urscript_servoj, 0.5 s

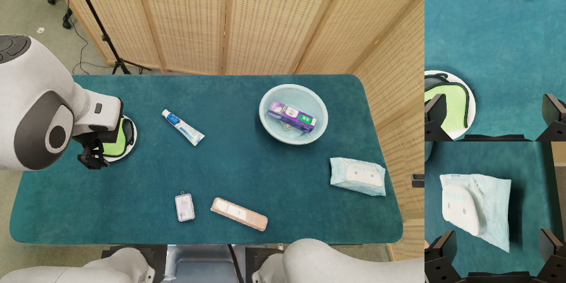R joints -67 48 0 -81 25 85 -110, 313 -702 90, 13 76 -64, -11 -63 -77, 72. L joints 0 -40 0 -154 0 112 44, 323 249 301, -3 0 -100, -100 -2 3, 85. Camera 128 -23 853, 37 1 -93, 4 -100 0
servoj([-1.1625, 0.8398, 0.0007, -1.4224, 0.4331, 1.4843, -1.9221]) # right
rq_move(38) # right
servoj([0.0042, -0.6978, -0.0059, -2.6924, -0.0055, 1.9597, 0.7706]) # left
rq_move(0) # left

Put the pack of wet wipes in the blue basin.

servoj([-1.1254, 0.8231, 0.0175, -1.5879, 0.4477, 1.6312, -1.9536]) # right
rq_move(140) # right
